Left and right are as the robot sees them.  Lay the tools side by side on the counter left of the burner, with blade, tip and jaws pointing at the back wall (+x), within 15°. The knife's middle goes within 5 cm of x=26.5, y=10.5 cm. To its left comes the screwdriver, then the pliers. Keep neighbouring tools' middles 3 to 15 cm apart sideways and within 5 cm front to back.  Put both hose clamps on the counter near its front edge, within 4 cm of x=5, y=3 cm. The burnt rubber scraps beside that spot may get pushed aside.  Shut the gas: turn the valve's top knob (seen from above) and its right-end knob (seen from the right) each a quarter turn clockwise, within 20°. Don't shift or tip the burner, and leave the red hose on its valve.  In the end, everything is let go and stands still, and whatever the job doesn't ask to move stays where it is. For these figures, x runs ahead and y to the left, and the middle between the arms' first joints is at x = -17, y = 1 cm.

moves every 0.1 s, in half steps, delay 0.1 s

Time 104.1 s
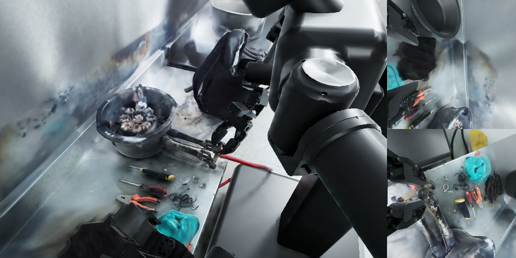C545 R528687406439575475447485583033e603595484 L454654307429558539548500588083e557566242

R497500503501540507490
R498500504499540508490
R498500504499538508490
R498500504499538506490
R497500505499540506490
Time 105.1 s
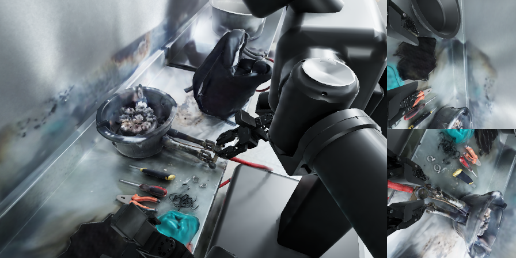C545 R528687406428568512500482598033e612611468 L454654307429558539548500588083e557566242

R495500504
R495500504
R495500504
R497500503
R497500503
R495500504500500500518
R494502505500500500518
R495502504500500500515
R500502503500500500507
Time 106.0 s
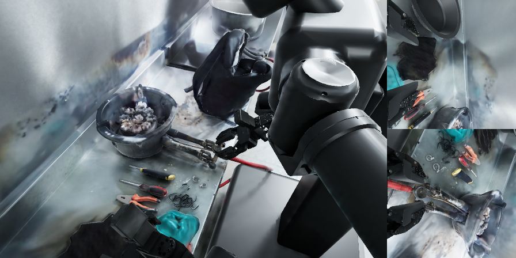C545 R527687407428568513501482598048e612611469 L454654307429558539548500588083e557566242

R503490503
R505480503
R501458514
R496440527
R486434540
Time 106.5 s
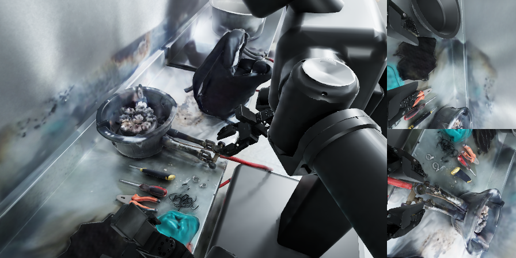C545 R528681410428568513500482598050e612607472 L454654307429558539548500588083e557566242

R477434545
R483460530
R489482509
hold
hold
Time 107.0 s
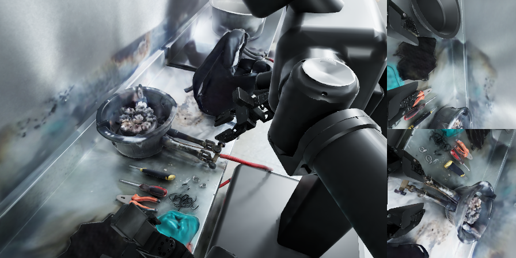C545 R525673416428568513501482598050e611601478 L454654307429558539548500588083e557566242

hold
hold
hold
hold
hold
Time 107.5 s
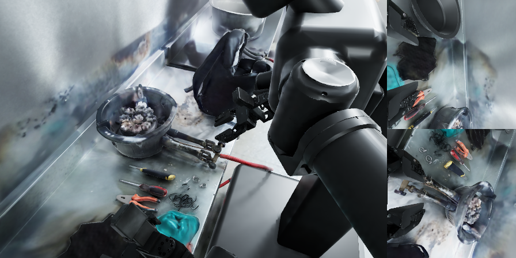C545 R525672416428568513501482598050e611601478 L454654307429558539548500588083e557566242

hold
hold
hold
hold
hold
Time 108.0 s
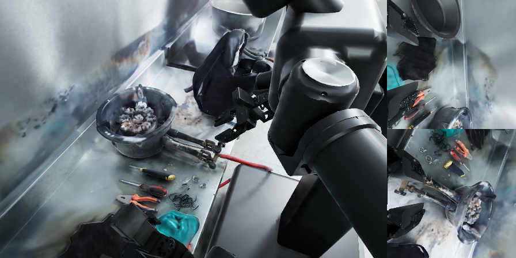C545 R525672416428568513501482598050e611601478 L454654307429558539548500588083e557566242

done
